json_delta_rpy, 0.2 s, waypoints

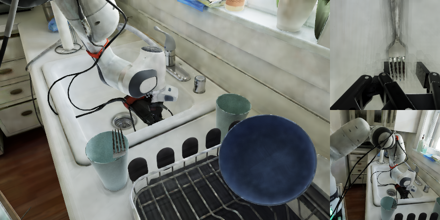R 587 -84 -158, -6 -4 -100, 19 98 -5, 45. Camera 130 -522 486, 59 49 -64, 64 -77 0

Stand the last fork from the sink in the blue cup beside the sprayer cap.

{"arm": {"position": {"x": 9.0, "y": -4.6, "z": -11.4}, "rotation": {"roll": -1.1, "pitch": -1.7, "yaw": 0.5}}}
